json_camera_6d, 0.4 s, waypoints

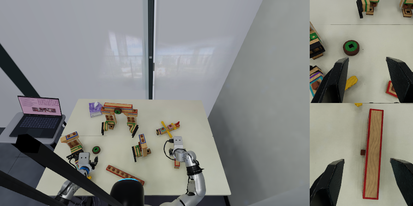R 130 293 928, 0 13 99, 100 -1 0, 58. L -360 313 859, -3 -28 96, 100 0 4, 49. Camera 1000, 2 -68 -73
{"right": {"position": [0.130, 0.293, 0.928], "rotation": [-0.014, -0.991, 0.131, 1.000, -0.014, 0.001], "gripper": 0.058}, "left": {"position": [-0.360, 0.313, 0.859], "rotation": [0.015, -0.961, -0.275, 0.999, 0.005, 0.037], "gripper": 0.049}}

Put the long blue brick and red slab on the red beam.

{"right": {"position": [0.148, 0.317, 0.963], "rotation": [0.130, -0.963, 0.236, 0.991, 0.115, -0.074], "gripper": 0.059}, "left": {"position": [-0.360, 0.313, 0.859], "rotation": [0.015, -0.961, -0.274, 0.999, 0.004, 0.038], "gripper": 0.049}}
